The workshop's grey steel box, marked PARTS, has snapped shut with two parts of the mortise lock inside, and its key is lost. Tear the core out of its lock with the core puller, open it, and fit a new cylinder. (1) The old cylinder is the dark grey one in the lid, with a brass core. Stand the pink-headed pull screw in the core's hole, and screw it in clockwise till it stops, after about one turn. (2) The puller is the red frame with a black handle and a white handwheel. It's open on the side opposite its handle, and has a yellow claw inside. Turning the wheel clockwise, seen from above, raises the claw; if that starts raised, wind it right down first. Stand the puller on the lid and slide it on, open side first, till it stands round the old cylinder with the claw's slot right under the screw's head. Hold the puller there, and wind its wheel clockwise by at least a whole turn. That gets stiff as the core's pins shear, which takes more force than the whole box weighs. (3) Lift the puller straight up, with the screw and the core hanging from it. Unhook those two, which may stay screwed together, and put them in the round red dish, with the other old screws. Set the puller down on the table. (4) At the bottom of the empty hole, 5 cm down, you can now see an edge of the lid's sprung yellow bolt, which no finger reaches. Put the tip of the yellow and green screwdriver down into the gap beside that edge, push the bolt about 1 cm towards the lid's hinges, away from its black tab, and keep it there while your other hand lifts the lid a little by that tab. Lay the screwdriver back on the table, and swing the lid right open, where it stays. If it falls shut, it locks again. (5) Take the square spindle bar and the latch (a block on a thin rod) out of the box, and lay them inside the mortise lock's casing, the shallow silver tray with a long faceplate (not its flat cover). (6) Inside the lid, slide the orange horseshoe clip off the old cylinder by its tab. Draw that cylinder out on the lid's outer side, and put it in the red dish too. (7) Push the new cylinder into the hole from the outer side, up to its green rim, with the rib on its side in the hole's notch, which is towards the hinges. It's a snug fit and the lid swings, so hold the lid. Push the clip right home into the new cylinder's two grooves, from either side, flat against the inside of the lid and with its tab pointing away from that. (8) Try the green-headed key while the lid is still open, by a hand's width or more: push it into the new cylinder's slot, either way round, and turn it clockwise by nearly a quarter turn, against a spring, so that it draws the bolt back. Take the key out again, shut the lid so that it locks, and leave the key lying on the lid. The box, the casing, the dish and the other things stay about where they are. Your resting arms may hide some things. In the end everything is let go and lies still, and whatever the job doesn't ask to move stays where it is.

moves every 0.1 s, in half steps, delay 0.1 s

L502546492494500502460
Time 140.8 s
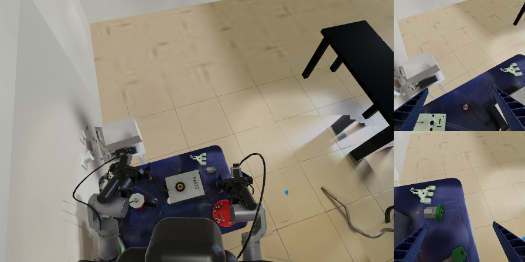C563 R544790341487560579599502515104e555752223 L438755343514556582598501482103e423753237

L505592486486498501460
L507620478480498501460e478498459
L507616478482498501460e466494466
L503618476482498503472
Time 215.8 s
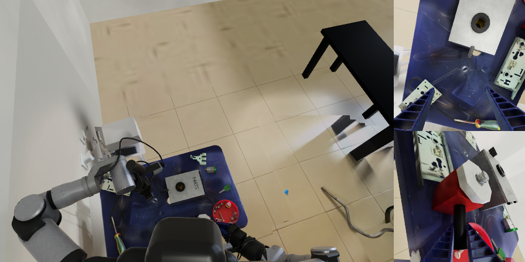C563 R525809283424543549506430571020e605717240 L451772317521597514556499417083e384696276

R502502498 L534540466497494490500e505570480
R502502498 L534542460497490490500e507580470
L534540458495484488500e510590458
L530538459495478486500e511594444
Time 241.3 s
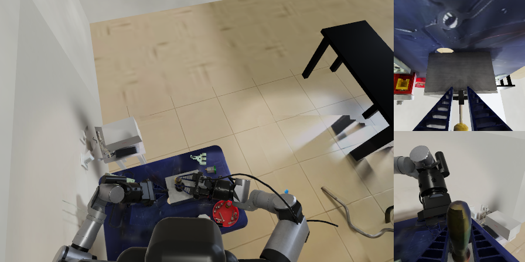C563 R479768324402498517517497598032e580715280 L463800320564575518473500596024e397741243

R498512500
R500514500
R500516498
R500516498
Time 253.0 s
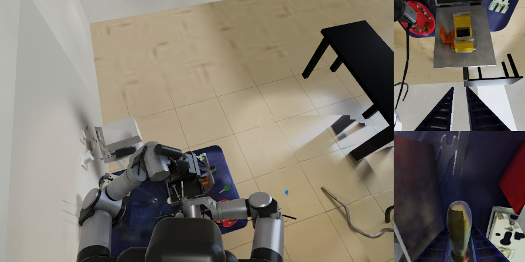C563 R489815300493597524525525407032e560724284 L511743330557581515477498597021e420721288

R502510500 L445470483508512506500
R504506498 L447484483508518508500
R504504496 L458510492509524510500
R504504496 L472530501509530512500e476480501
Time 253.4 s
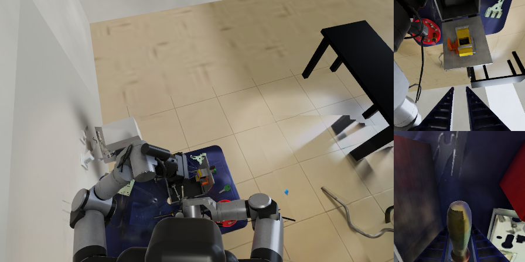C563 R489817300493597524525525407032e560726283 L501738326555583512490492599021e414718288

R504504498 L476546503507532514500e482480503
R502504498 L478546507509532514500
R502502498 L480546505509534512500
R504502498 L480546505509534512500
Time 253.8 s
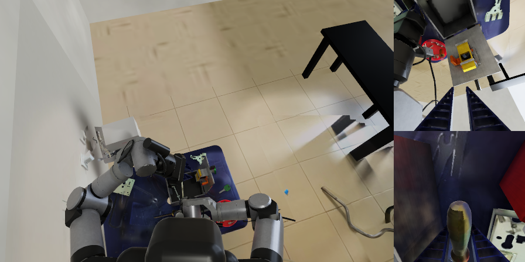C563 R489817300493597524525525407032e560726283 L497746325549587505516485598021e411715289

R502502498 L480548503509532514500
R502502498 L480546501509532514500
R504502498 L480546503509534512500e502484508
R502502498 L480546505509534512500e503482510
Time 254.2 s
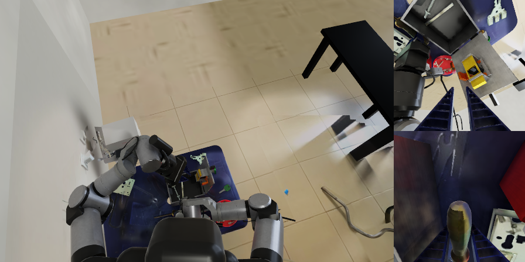C563 R489817300493597524525525407032e560726283 L494756325542591499542481589021e413714289

R502502498 L478546507509532514500
R504502498 L480546505509532514500
R502502498 L480546503509534514500
R502502498 L480546503509534514500
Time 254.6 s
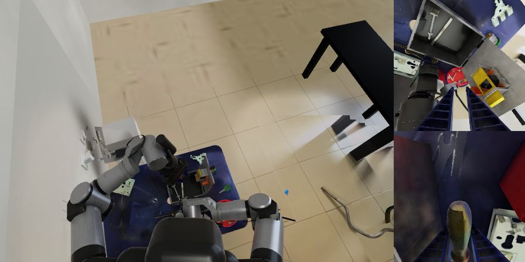C563 R489817300493597524525525407032e560726283 L490765325532594496565481573021e414712291

R504502498 L480546503509534514500
R502502498 L480546503509534514500
R502502498 L480546503509534514500
R504502498 L480546503509534514500
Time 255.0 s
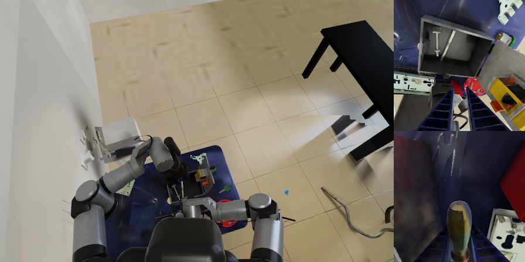C563 R489817300493597524525525407032e560726283 L487775325522597496584484552021e418712292

R504502498 L482546503509534512500e510494504
R502502498 L482544503509534512500e510496504
R502502498 L478544503511534515500
R502502498 L482546503511534513500
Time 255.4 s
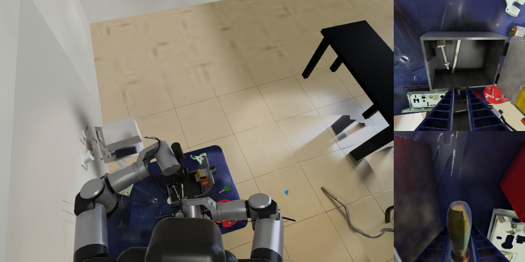C563 R489817300493597524525525407032e560726283 L483784325512599498595489528021e420712293

R502502498 L490552503507526510500
R502502498 L496552504504516508500
R502502498 L498540502502508504500
R502502498 L500532504
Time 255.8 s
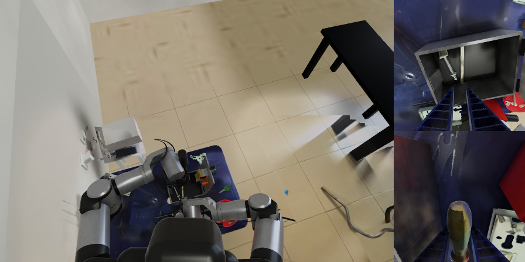C563 R489817300493597524525525407032e560726283 L482794325506600501599494511021e424715292

L502528504
L504526502
L502522504
L500518504
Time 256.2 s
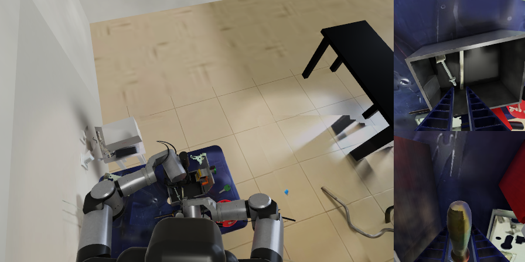C563 R489817300493597524525525407032e560726283 L483799325506600501599494510021e426717292

L498514504
L500512502
L500514502
L500514502
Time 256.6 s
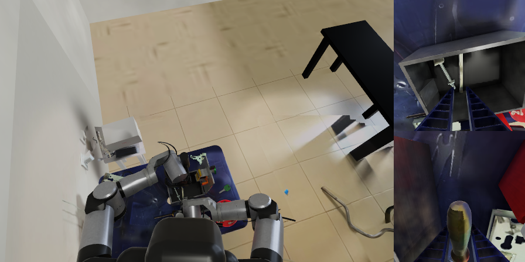C563 R489817300493597524525525407032e560726283 L484802325506600501599494510021e427718291

L500510502
L500506502
L498502504
L496502504
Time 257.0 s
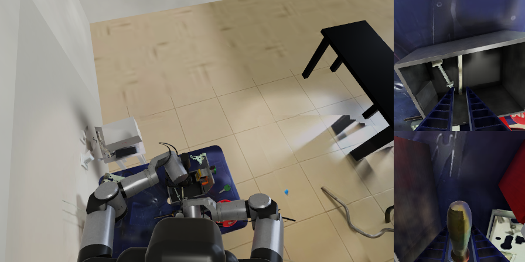C563 R489817300493597524525525407032e560726283 L484803325505600501599494510021e428718291

L498502502
L498500502
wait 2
L498502502
L498502502
L498500502
hold
R500500500500500500514
R500500500500500500509
R500500500500500500507
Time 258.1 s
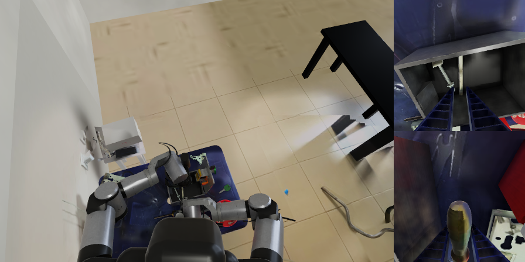C563 R489817300493597524525525407037e560726283 L484803325505600501599495510021e428718291

hold
hold
hold
R502472492 L500514500502500502500
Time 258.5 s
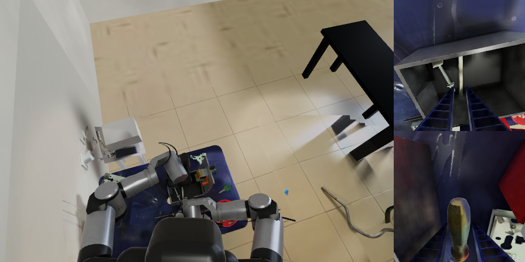C563 R489817300493597524525525407040e561725283 L484803326505600502599495510021e428719291

R505444486 L502528500
R512424493499498510500 L504534496502502502500
R526422499499496518500 L502534498504500502500
R550418510499494526500 L504534498
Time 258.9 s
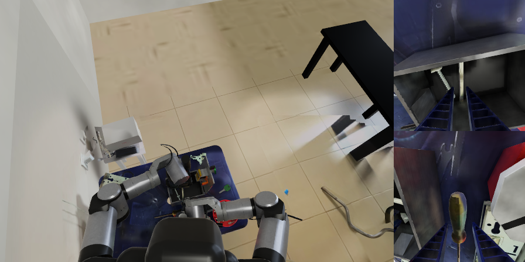C563 R492807298490597523525525406040e568720283 L484808326504600504599496510021e430720290

R559416517498490536500e643436445 L504534496502500502500
R571416522498490538500e644424423 L502520498
R569416519496492538500 L500508496
R571414524498494538500
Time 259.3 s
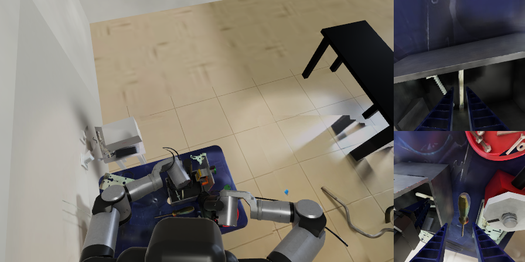C563 R505790300465592519525529408040e593706273 L485813326503600505599497510021e432722289

R567426521498494534500
R549454520501500520500
R541462518499500516500
R533462512499496518500
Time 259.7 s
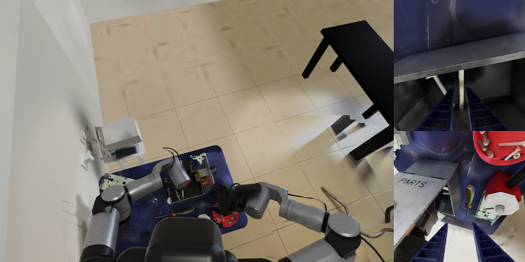C563 R516777303446583515524532408040e606690261 L485813326503600505599497510021e432722289

R549456524501498520500
R537460518499498518500
R551450527499500522500
R559434527498494532500
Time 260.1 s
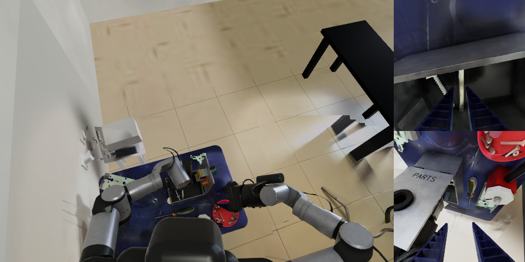C563 R523768305434574512522534409040e610687255 L485813326503600505599497510021e432722289

R554450549499496528500
R531472562499498522500
R496498578499498516500
R477518593501500512500e455580564
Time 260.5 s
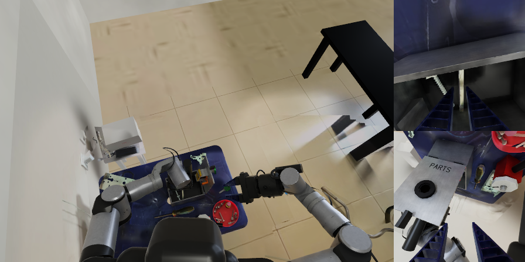C563 R531760314421561507520536409040e608692255 L485813326503600505599497510021e432722289

R466526586502500508500e447574565
R470524581
R477514561500502504500
R484512539
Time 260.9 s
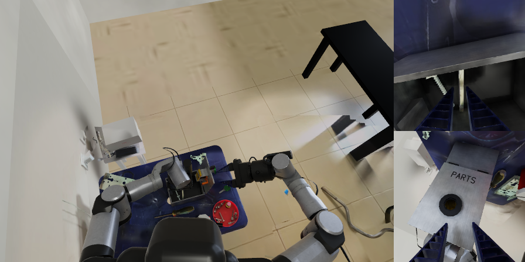C563 R524765329418556507518538409040e599705267 L485813326503600505599497510021e432722289

R495508520
R500500508
hold
hold
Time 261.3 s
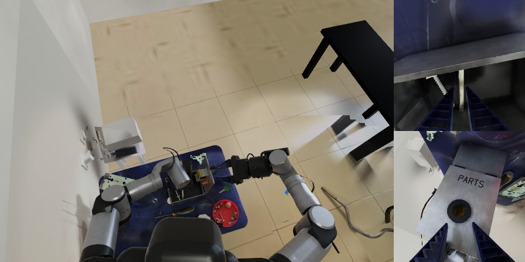C563 R523766333417556507517537409040e596707271 L485813326503600505599497510021e432722289

hold
L502504500
L502506500
L502508500
L502508500
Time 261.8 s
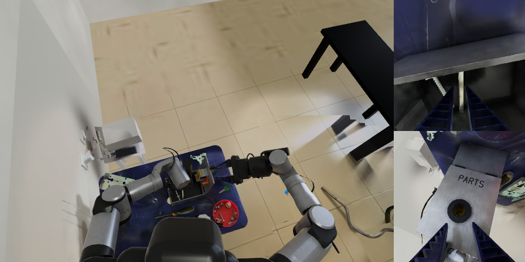C563 R523766333417556507517537409040e596707271 L485814326503600505599497510021e432723289

L502508500
L502508498
L500510498
L500510500
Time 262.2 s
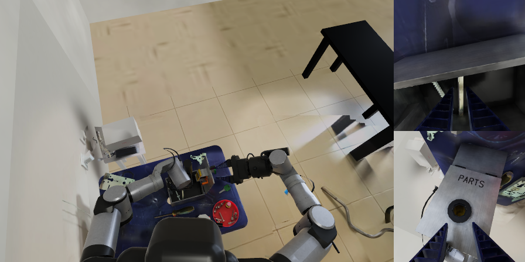C563 R523766333417556507517537409040e596707271 L485816326503600505599497510021e433723289

L500506500
L500500500
hold
L500498500
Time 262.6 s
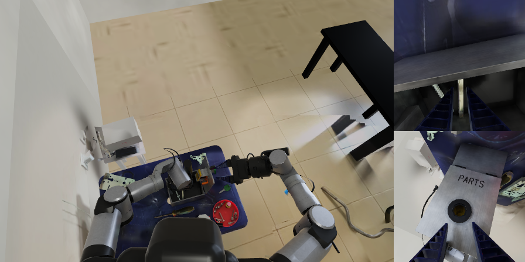C563 R523766333417556507517537409040e596707271 L485816326503600505599497510022e434723288

hold
L500500498500500500478
L500500496500500500478
L500500498500500500490
L500500498500500500493
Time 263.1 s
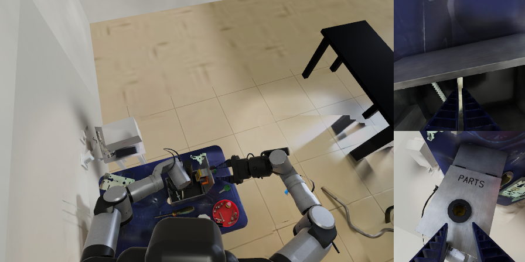C563 R523766333417556507517537409040e596707271 L485816326503600505599496510007e433723288

L498500500500500500493
L498500500500500500493
L498490500
L500478500
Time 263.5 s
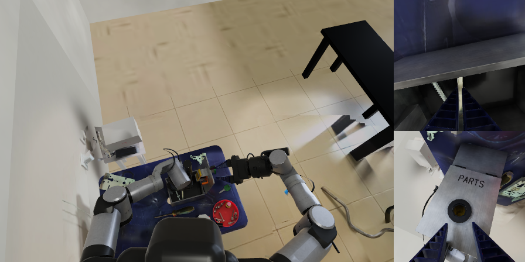C563 R523766333417556507517537409040e596707271 L485816326503600505599496510007e432723289

L496456502
L494436502
L488410501
L486392501500504500493
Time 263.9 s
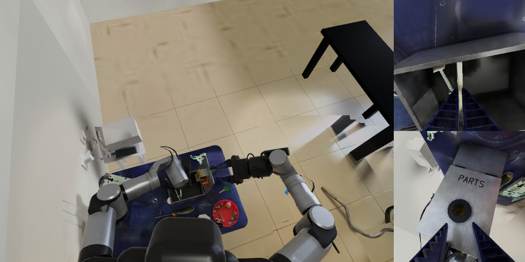C563 R523766333417556507517537409040e596707271 L483806325502600505599497511007e428719290

L481384513500508500493
L479386521502510498493
L479408517502516498493
L484432503502522500493
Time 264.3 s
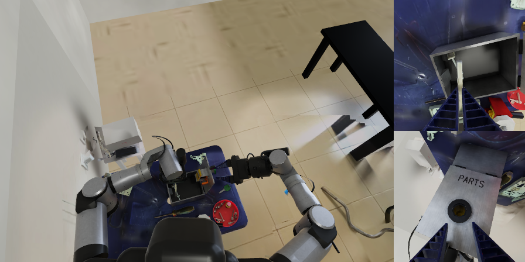C563 R523766333417556507517537409040e596707271 L478785327503600504600497505007e420711293

L489474477502530500493
L494502460502536500493
L495522444502540500493
L495524444502540500493
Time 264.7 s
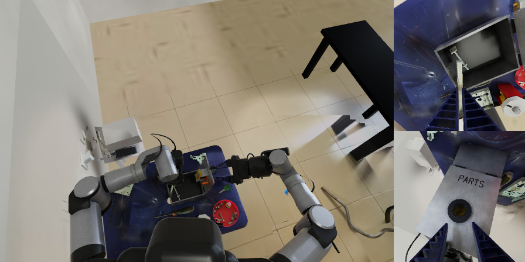C563 R523766333417556507517537409040e596707271 L476781322504600505598497483007e415708293

L493524442500540502493
L495524444500540502493
L495524444502540500493
L495526442502540500493
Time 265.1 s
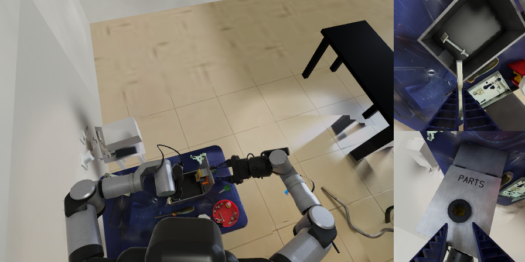C563 R523766333417556507517537409040e596707271 L474785310504600505589499455007e411710291

L495526442500540502493
L495524442500540502493
L493524444502540500493
L493524442502540500493
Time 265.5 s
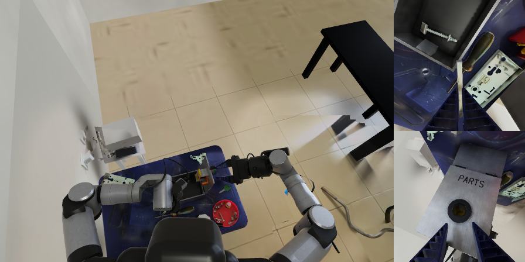C563 R523766333417556507517537409040e596707271 L473791299505600505573500432007e408712289

L497526440500540502493
L499528440500540502493
L507534438500538500493
L511540434498536502493
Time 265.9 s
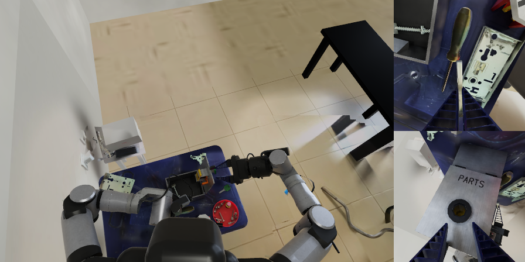C563 R523766333417556507517537409040e596707271 L472796287505600505551502414007e408715287

L508528452498524502493
L510528456498522502493
L514536453498526500493
L515536449496526502493e521534485
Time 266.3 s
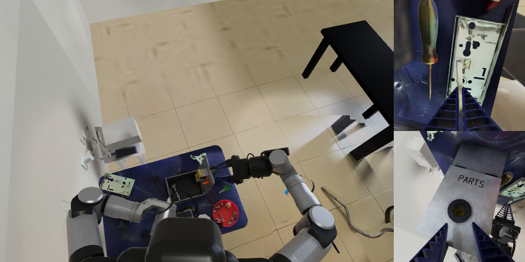C563 R523766333417556507517537409040e596707271 L474803277505600503533501406007e411720286

L508534464498518502493
L507532474498512502493
L505528478498510502493
L507520486500508500493
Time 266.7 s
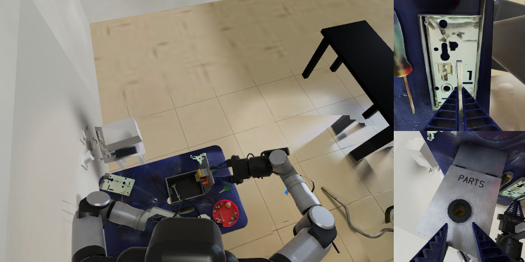C563 R523766333417556507517537409040e596707271 L476810270505600501521500402007e414725283

L502520492
L500518498
L500516500
L500514500
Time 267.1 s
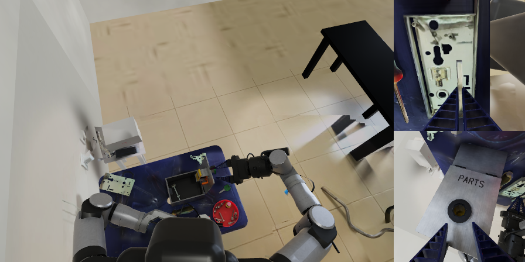C563 R523766333417556507517537409040e596707271 L476814268505600501519500402007e415727282

L500512498
L500512498
L502512500
L502508500
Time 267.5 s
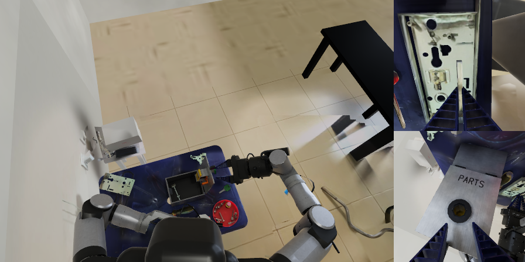C563 R523766333417556507517537409040e596707271 L476816268505600501519500402007e415728282

hold
hold
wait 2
L500500500500502500514
L500500500500502500512
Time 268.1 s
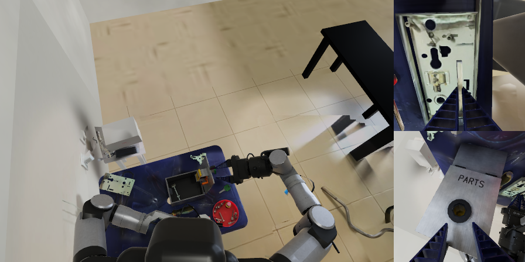C563 R523766333417556507517537409040e596707271 L476817268505600501518500402008e416728281

L500500502500500500509
hold
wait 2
L500484500
L500466500
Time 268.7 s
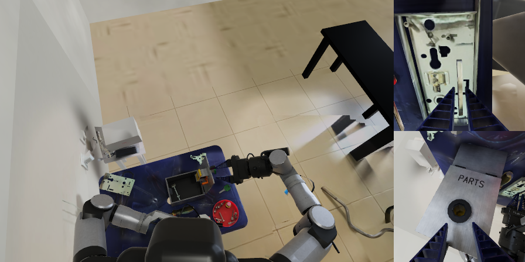C563 R523766333417556507517537409040e596707271 L476816268504600501518500402018e416728282

L504460508500492500500
L505464512500484500500
L509470518500472502500
L511474521500464502500
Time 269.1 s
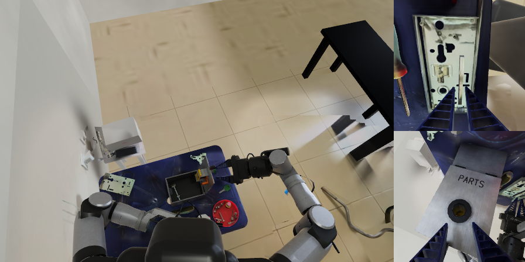C563 R523766333417556507517537409040e596707271 L477810269504600500526499404018e415726283

L515476525500460502500
L511476523500460502500
L513476521500460502500
L513476521498462502500
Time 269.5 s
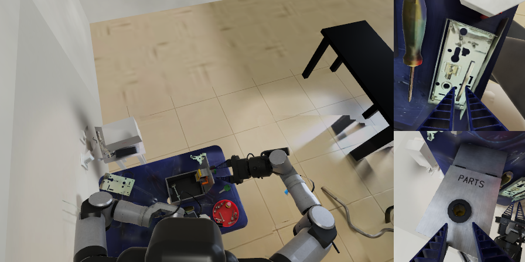C563 R523766333417556507517537409040e596707271 L479805274502600501553500415018e417726283

L513478521498462502500
L511478523498460502500
L511476521498460502500e511482519
L511476523500460502500e513474523
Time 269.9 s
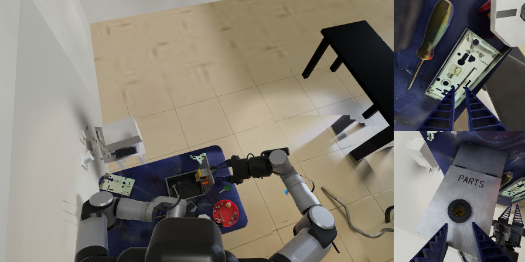C563 R523766333417556507517537409040e596707271 L482800278500600499575499434018e419726284

L511476527502462504500
L511476525500462504500
L513476523498460502500
L511476523498460502500e507472518
